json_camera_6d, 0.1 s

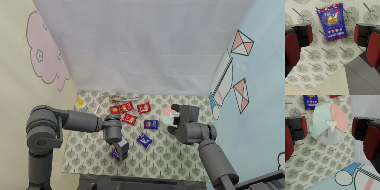R 181 137 1116, -13 -1 99, 19 -98 2, 106. L -160 343 1179, -7 54 84, 61 69 -39, 106. Camera 1261, 0 -49 -87
{"right": {"position": [0.181, 0.137, 1.116], "rotation": [-0.972, -0.192, -0.133, 0.191, -0.981, 0.020], "gripper": 0.106}, "left": {"position": [-0.160, 0.343, 1.179], "rotation": [0.787, -0.485, 0.381, 0.612, 0.687, -0.392], "gripper": 0.106}}

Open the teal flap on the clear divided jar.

{"right": {"position": [0.182, 0.139, 1.118], "rotation": [-0.973, -0.192, -0.125, 0.190, -0.981, 0.026], "gripper": 0.106}, "left": {"position": [-0.160, 0.342, 1.179], "rotation": [0.794, -0.478, 0.375, 0.603, 0.696, -0.391], "gripper": 0.106}}
